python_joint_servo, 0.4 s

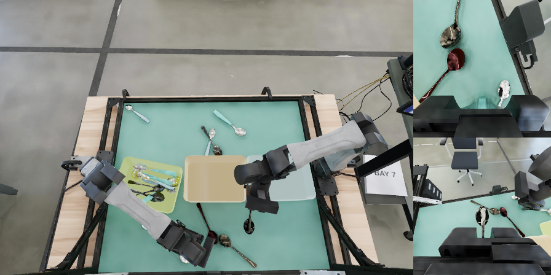R joints 10 94 72 -44 -37 -56, -158 -132 138, -66 17 -73, 21 98 3, 3. L joints -33 128 94 -44 -3 -13, -259 123 16, -8 -19 -98, -92 39 0, 37. Camera -297 19 1019, 42 0 -91, -1 -100 -1
right.servo_j([0.170, 1.649, 1.255, -0.760, -0.643, -0.983])
right.gripper.move(0.003)
left.servo_j([-0.569, 2.242, 1.641, -0.762, -0.048, -0.235])
left.gripper.move(0.037)

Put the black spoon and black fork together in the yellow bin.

right.servo_j([0.092, 1.772, 1.395, -0.696, -0.581, -0.829])
right.gripper.move(0.000)
left.servo_j([-0.569, 2.242, 1.632, -0.763, -0.048, -0.229])
